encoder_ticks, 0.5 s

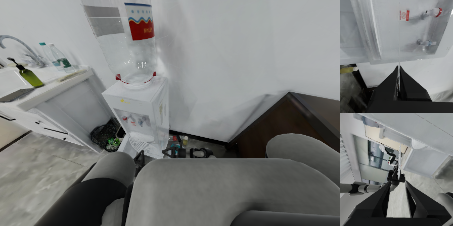R joints 23 26 -25 -107 43 42 -46, 305 101 523, 8 100 -6, 34 -8 -94, 36. L joints 42 61 -17 -103 121 -7 -69, 312 246 507, 95 -23 22, -21 7 98, 2. Torso joints 403. Base. Camera 63 60 1132, 70 1 -72, 0 -100 -1
2306,2341,1769,835,2533,2528,1519,36,2529,2739,1853,876,3424,1968,1259,2,403,0,0,2048

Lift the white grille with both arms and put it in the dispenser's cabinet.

2308,2247,1757,910,2551,2566,1567,36,2529,2739,1853,876,3424,1968,1259,0,403,0,0,2048
